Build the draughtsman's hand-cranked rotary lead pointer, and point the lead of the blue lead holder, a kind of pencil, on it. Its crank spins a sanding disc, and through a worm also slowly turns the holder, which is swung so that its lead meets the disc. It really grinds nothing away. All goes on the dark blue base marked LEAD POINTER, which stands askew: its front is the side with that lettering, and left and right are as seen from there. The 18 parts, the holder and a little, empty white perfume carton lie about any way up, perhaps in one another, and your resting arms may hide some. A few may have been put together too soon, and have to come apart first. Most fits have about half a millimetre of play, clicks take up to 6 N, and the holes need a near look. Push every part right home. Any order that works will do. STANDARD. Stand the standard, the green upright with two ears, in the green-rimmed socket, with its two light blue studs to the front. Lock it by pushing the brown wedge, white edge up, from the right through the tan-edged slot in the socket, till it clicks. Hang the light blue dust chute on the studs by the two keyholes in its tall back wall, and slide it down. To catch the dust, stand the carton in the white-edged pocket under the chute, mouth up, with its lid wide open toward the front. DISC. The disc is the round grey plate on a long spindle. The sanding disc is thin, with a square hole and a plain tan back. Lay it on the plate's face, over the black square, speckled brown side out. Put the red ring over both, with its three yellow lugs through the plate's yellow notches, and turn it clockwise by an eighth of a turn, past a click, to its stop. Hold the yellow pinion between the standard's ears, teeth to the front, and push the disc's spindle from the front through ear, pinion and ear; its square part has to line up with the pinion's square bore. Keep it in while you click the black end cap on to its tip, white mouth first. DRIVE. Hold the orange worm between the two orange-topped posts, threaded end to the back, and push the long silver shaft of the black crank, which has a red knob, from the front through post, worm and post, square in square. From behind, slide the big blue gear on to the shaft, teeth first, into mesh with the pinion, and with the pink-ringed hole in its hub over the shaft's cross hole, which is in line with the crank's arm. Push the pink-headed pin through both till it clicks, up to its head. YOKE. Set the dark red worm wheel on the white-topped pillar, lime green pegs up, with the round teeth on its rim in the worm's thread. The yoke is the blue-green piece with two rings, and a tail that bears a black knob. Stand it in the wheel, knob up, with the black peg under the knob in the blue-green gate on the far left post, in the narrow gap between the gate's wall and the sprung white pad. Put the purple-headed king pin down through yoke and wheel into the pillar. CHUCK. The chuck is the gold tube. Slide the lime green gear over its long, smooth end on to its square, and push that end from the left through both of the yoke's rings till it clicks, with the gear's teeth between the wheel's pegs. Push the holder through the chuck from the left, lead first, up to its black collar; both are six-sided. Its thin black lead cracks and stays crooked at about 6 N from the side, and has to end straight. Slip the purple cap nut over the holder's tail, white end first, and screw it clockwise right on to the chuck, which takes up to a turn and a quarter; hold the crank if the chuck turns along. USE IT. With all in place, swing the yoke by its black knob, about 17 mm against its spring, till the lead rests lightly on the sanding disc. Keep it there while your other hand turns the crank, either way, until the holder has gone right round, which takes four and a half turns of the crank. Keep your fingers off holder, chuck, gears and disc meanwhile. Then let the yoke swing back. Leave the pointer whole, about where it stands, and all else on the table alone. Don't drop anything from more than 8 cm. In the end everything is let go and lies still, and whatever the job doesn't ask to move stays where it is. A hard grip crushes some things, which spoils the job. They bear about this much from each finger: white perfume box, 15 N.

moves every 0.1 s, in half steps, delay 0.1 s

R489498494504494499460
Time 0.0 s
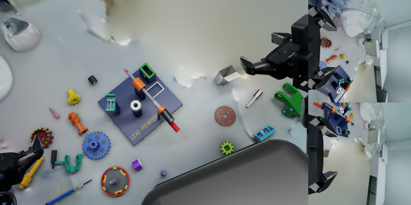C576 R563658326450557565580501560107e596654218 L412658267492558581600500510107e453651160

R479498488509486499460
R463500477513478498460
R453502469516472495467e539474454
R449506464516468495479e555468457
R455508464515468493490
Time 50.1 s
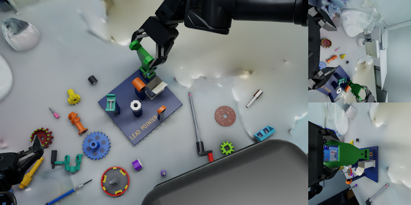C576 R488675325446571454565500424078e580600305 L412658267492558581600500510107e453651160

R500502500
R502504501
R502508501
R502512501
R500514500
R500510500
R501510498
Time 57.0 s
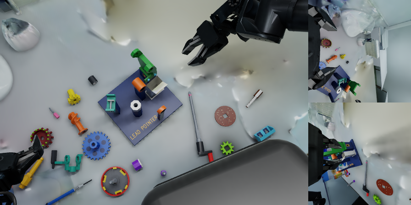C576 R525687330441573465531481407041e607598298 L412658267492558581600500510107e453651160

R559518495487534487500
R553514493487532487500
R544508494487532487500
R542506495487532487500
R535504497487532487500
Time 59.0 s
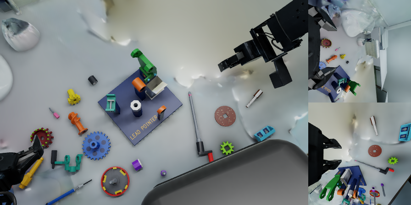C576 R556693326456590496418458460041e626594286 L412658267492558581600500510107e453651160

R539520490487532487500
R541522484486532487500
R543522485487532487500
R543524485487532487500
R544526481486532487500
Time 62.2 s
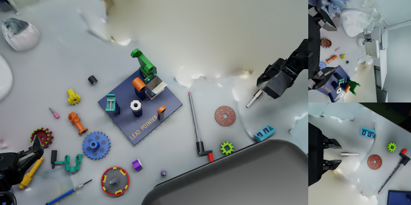C576 R597715314488598486426501567041e634598275 L412658267492558581600500510107e453651160

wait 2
R498504499
R498508499
R500512500
R502512501
R500508500
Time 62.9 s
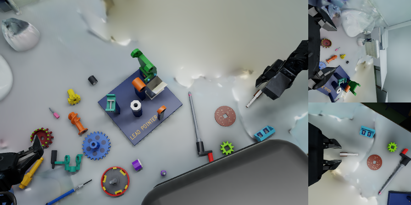C576 R596717314488598486426501567041e634599275 L412658267492558581600500510107e453651160

R500508500
R500510500
R500512500
R500510500502502501500
R502506501
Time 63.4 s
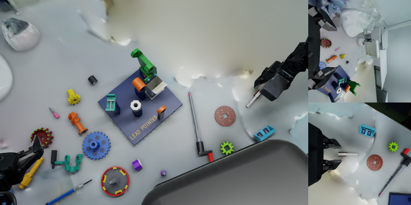C576 R596719314488598486426500567041e633600276 L412658267492558581600500510107e453651160

R503508499
R500510500
R500512500
R502512501
R502512501
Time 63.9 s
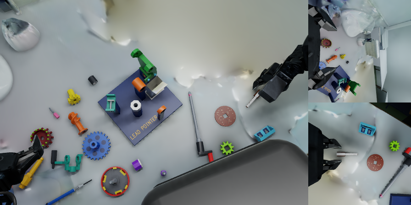C576 R595722313488598487426500568041e632601277 L412658267492558581600500510107e453651160

R502510501
R502510501
R502512501
R500512500
R500512500
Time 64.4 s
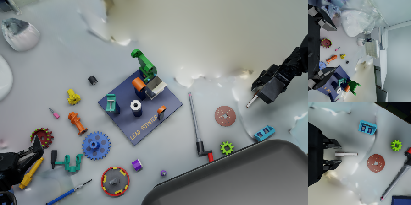C576 R595724313488598487426500568041e631603277 L412658267492558581600500510107e453651160

R501508503
R503502503
hold
hold
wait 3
R502500501500500500460
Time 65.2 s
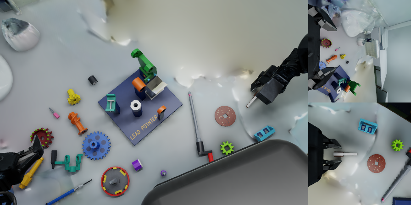C576 R595725313488598487426500568041e630603278 L412658267492558581600500510107e453651160

R502500501500500500460
R500500500500500500473
R500500500500500500484
R500500500500500500484
R500500500500500500484
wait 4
R497478501
R496454501
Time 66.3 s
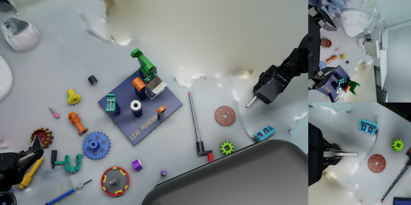C576 R595725312488598486426500568018e630603278 L412658267492558581600500510107e453651160

R471458518
R444472529502504501490
R426480530
R423484529501502503490
R425488529
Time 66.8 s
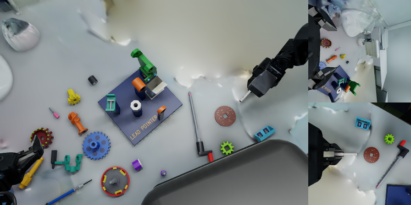C576 R586718317488598487428501569018e630601279 L412658267492558581600500510107e453651160

R423490529
R447492520
R449492521501502503490
R442492527
R426490530
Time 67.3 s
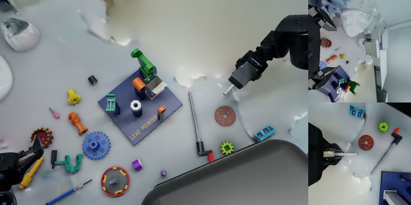C576 R571716322487598487429500571018e624604284 L412658267492558581600500510107e453651160

R449492521e477520511
R449492521502502501490e477520511
R442496520
R425494523
R449494519
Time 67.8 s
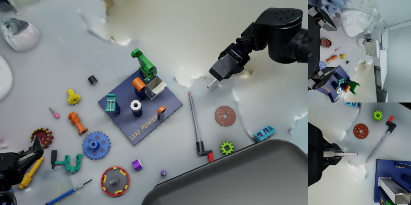C576 R557714328487598488430499571018e616609289 L412658267492558581600500510107e453651160

R449492521501502503490
R443492525
R425488529
R449490519
R449492519499502502490
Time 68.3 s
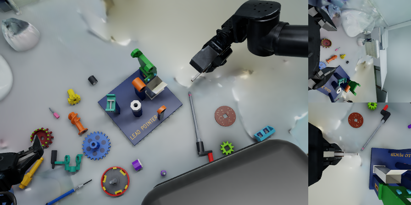C576 R543712334486598489430498572018e606612293 L412658267492558581600500510107e453651160

R441492524
R423488529502502501490
R447490520
R450492517e460516505
R444492523500504500490e449518506
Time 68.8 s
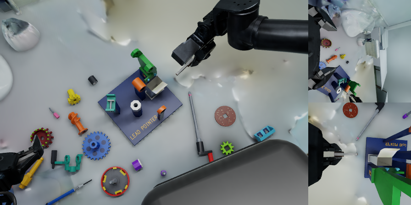C576 R531711339486598490432498573018e595614297 L412658267492558581600500510107e453651160

R432492519
R449496514
R458500511
R462504506
R465504503499502502490
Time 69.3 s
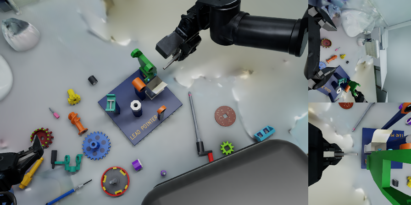C576 R518710344486598490433498574018e584617298 L412658267492558581600500510107e453651160

R472504503
R478504503
R481504500
R483502501
R483502501
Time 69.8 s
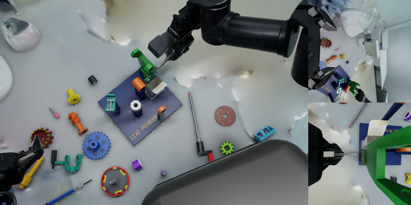C576 R514711345485598490434497575018e578618298 L412658267492558581600500510107e453651160

R484502499
R484502499
R487500500
R490500499
R494498500
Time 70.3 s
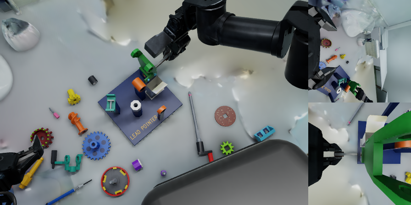C576 R512712345485598490434497575018e575618298 L412658267492558581600500510107e453651160

R494498498
R496498499
R496498499
R496498499
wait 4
R497500497
R494502494
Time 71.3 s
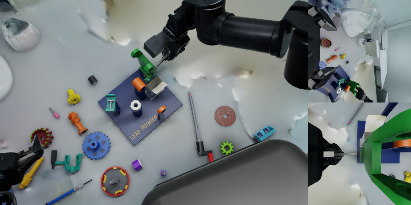C576 R511712345485598490434497575018e575618298 L412658267492558581600500510107e453651160

R496502494
R496502494
R496504494499502502490
R492504491
R496504492
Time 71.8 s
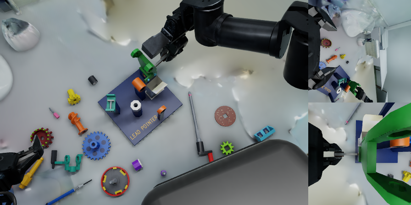C576 R509712344484598490434497575018e575618298 L412658267492558581600500510107e453651160

R496506492497500501490
R494506492
R494506494497500503490
R492506491
R494506494497500503490
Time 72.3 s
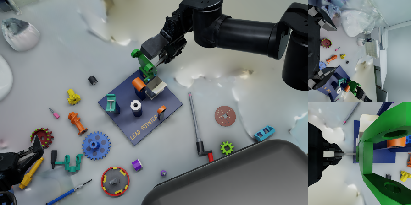C576 R508712342482598488434497575018e574619297 L412658267492558581600500510107e453651160

R496504494
R496506494
R494506494499500504490
R494506494
R496504494497500503490
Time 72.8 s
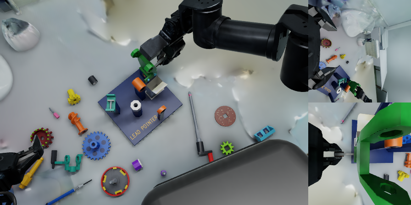C576 R506713341480597487434497575018e574620297 L412658267492558581600500510107e453651160

R494504494497500503490
R496504494
R494506494497500503490
R494506492496500505490
R496506494
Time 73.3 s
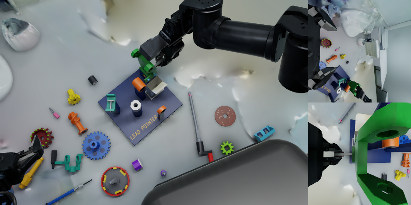C576 R505713340478596484434497575018e573620297 L412658267492558581600500510107e453651160

R494506494497500503490
R492506491497500503490
R492506491
R489504490
R487504487499500504490
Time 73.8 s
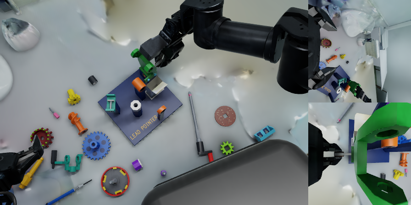C576 R504714339476596483434497575018e572621296 L412658267492558581600500510107e453651160

R489504488
R489504488
R489504490
R491504490
R487504487497500501490
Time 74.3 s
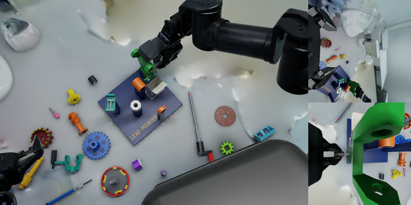C576 R503714338475595483435497576018e572621296 L412658267492558581600500510107e453651160

R486502487
R487502489
R491502490499498504490
R487502487
R486500487
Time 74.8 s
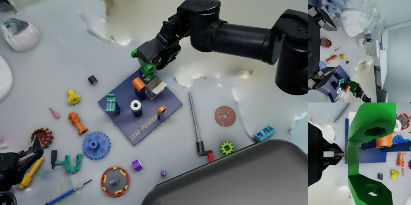C576 R501714337475595482434497575018e572622296 L412658267492558581600500510107e453651160

R484500484497498503490
R484500486496496505490
R484500486499496504490
R486500487
R486500487
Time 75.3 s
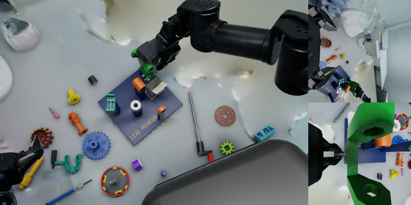C576 R501714336474595481434497575018e571622296 L412658267492558581600500510107e453651160

R500500500500500500490
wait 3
R495500496
R492498493499498502490
R489498490
R486498487499496504490
R484498486497496503490
